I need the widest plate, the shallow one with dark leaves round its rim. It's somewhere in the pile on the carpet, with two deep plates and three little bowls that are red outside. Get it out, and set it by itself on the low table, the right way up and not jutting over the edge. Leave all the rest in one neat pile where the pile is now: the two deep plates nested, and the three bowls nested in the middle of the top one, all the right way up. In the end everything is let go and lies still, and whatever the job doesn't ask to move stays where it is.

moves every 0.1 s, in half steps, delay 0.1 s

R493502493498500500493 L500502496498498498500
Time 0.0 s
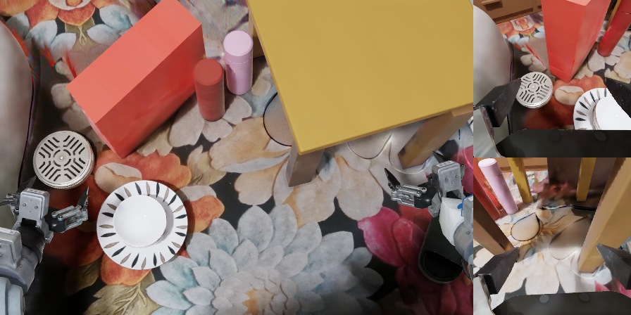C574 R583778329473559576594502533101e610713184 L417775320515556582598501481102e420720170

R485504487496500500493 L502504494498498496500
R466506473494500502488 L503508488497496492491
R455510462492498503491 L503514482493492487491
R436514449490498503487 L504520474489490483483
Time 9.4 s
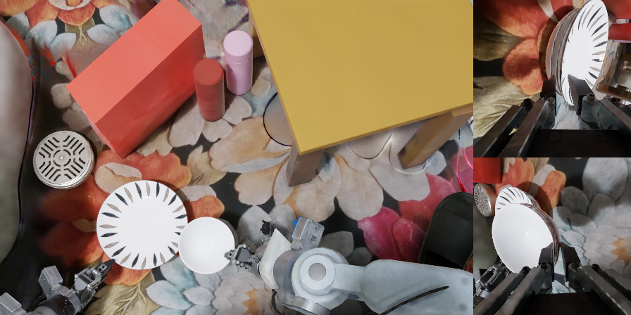C574 R495799284450584520577554467011e618709252 L435818286542567561539426555017e398705174

L505514508
L502508504498500500483
L502506502498500500483
L500502500498500502491e489494509
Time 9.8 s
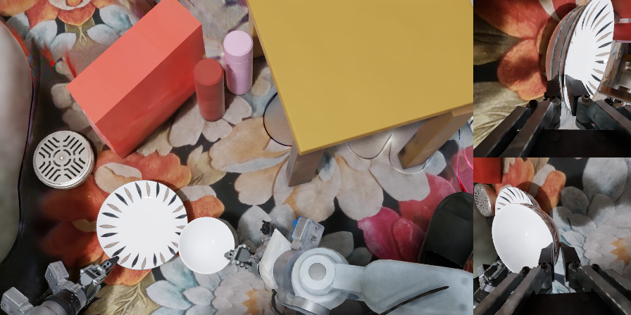C574 R495799284450584520577554467011e618709252 L437820287542568560538427556004e398707176

L498498500e485490507
L494490496491502507500
L491482491485500511500
L491476491485500511498
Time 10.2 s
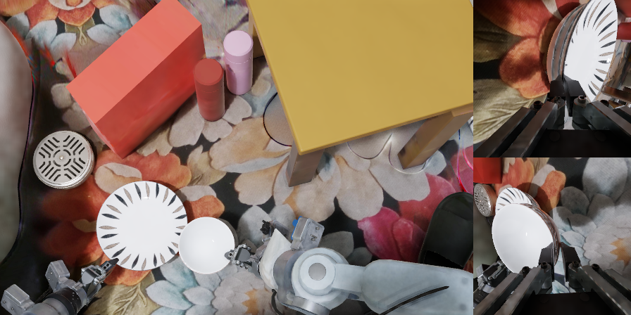C574 R495799284450584520577554467011e618709252 L436819285539574555542432561004e396705176

L493474493485500511498
L496480500491502507514
L498486504498502504509
L500498506500500502506
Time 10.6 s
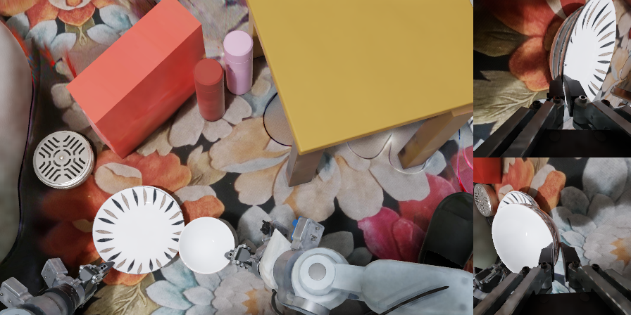C574 R495799284450584520577554467011e618709252 L435816284535580549546439565012e394703176

L503504508
L505514508
L507522509
L505516506500500500489
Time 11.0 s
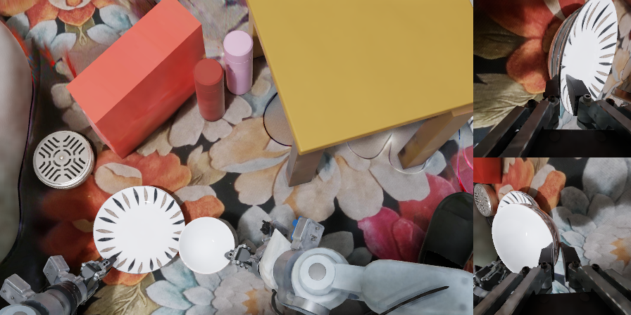C574 R495799284450584520577554467011e618709252 L436819286535580550546439565012e395704177

L502508504500500500489
L500500504500500500495
L502496502
L502488502504500496500
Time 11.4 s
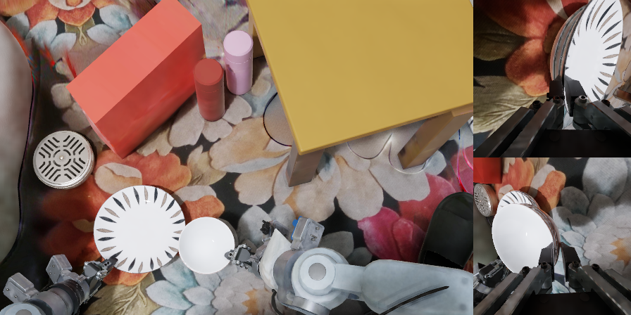C574 R495799284450584520577554467011e618709252 L436820286535580549546440565005e396705177

L502480502511500493500
L498474504515500489497
L496472506517500487497
L494478505515498491497
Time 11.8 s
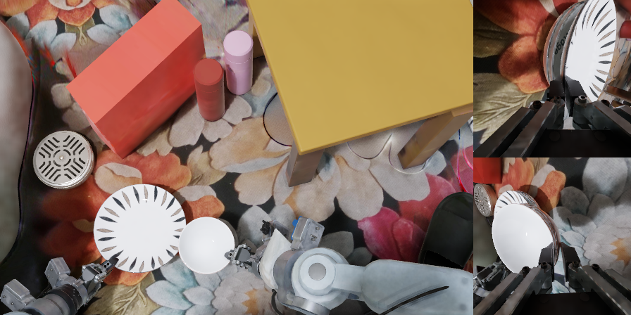C574 R495799284450584520577554467011e618709252 L437816286541572556541431559004e395704176

L496484502511498493497
L498490504506500497497
L498494506
L499492508
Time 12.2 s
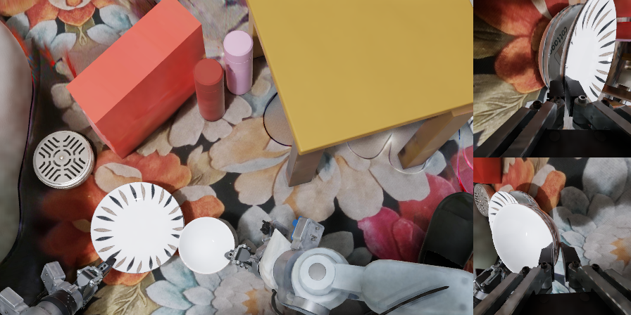C574 R495799284450584520577554467011e618709252 L436815286542569559539427556004e395703174

L499492508
L499492508
L502494506
L502494504
L502496504
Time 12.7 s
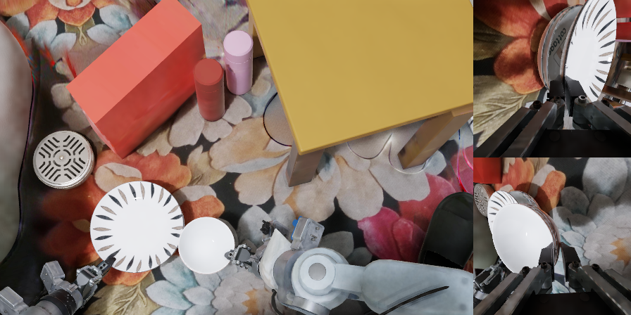C574 R495799284450584520577554467011e618709252 L436814286542568560539427556004e395703174

hold
hold
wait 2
L496492500
L494482500
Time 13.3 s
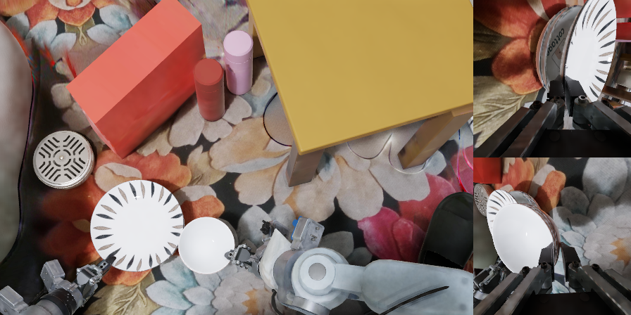C574 R495799284450584520577554467011e618709252 L436813287542568560539427556004e394701174

L488464501
L486450501502500502497
L486424505
L490408503504500502497
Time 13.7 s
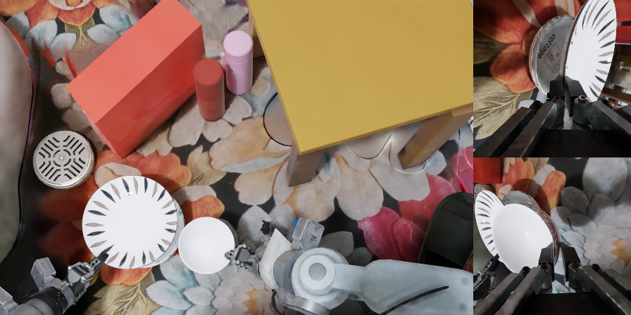C574 R495799284450584520577554467011e618709252 L432800287541568561539427555004e390692172

L497390510
L507382509
L521372516
L528368520e496452476
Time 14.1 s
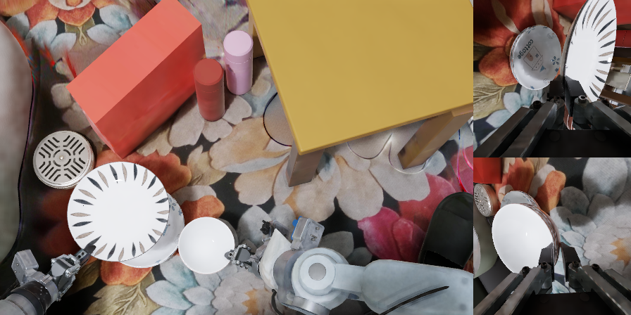C574 R495799284450584520577554467011e618709252 L433776290540568561540427555004e385681169

L544374528e501474482
L551378536504504500497
L567390546504506500497
L576398554
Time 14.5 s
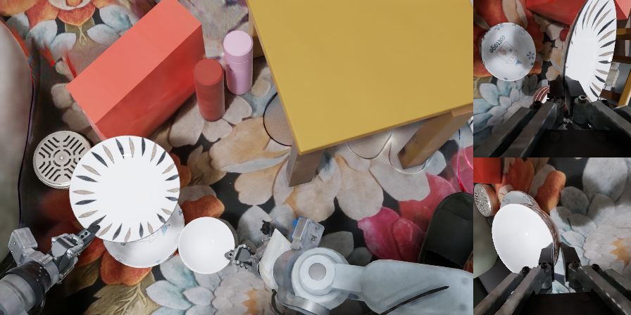C574 R495799284450584520577554467011e618709252 L442756297541568561540426554004e382676172

L587404559502506500497
L593410562502508500497
L593420564502508502497e452478641
R498500500 L591426564502506502497e490558622
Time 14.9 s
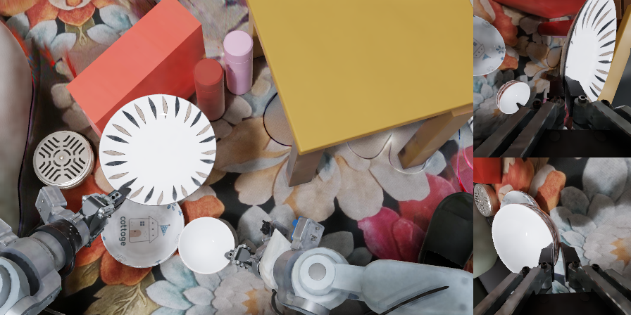C574 R495799284450584520577554467011e617709253 L460738309543567560541426553004e376679192

R488500505500496500490 L599442568502508500497
R477502510500492500490 L616442582504510498497e567674634
R460504519502488502490 L621460588504512498497e586654651
R450508524502486502490 L613478587504512498497
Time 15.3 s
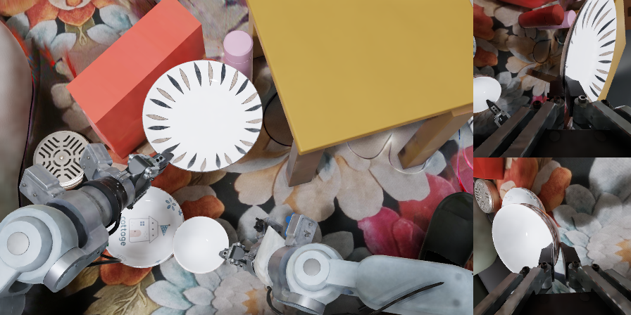C574 R489799286448583517579555473011e612711257 L484729325547567557545426550004e386701220

R437508533500480500490 L606502583502510500497
R430510540500476500490 L606508581500510500497
R432512549502476500490e432518543 L606512579500512502497
R438518549502476500490e433516539 L602512581500510502497
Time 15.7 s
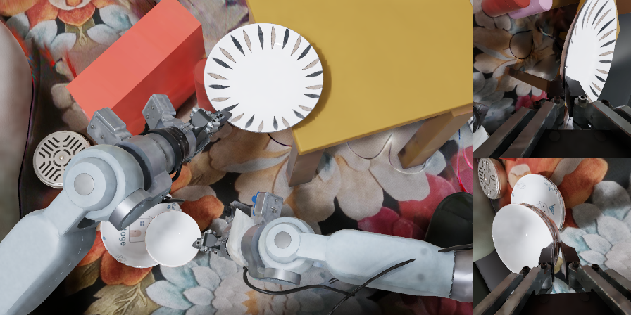C574 R475801292445583508582556486011e602714265 L504729339552566554549425545004e403714242

R443520554502476498490 L604512581498510502497e599520594
R447520558502478498490 L602514581500510502497e601510587
R458524551500482500490 L600514578500510500497
R469530540500484498490 L596516576498508502497
